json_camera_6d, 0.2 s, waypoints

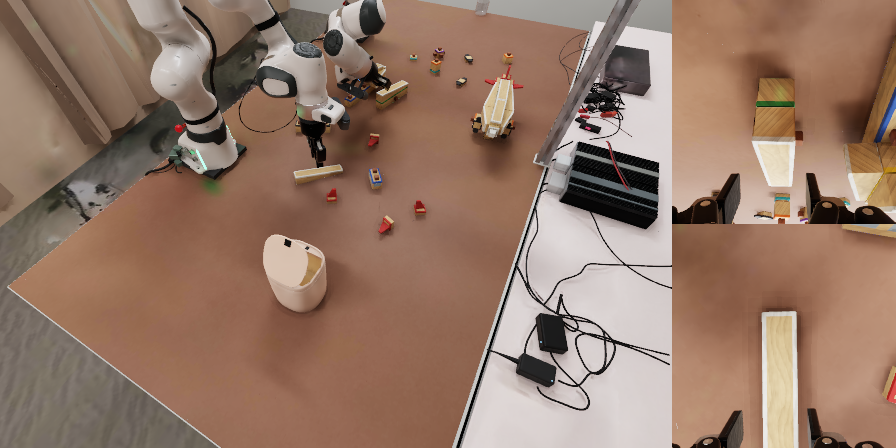R -60 -204 1157, 5 62 78, 33 73 -60, 49. L 173 -520 1364, 52 4 85, -71 -53 46, 50. Camera 848, -3 -62 -78
{"right": {"position": [-0.060, -0.204, 1.157], "rotation": [0.944, -0.284, 0.167, 0.326, 0.730, -0.600], "gripper": 0.049}, "left": {"position": [0.173, -0.520, 1.364], "rotation": [-0.472, 0.845, 0.252, -0.711, -0.534, 0.458], "gripper": 0.050}}

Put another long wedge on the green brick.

{"right": {"position": [-0.049, -0.181, 1.190], "rotation": [0.947, -0.268, 0.175, 0.319, 0.735, -0.598], "gripper": 0.050}, "left": {"position": [0.173, -0.520, 1.364], "rotation": [-0.472, 0.845, 0.252, -0.711, -0.533, 0.458], "gripper": 0.049}}
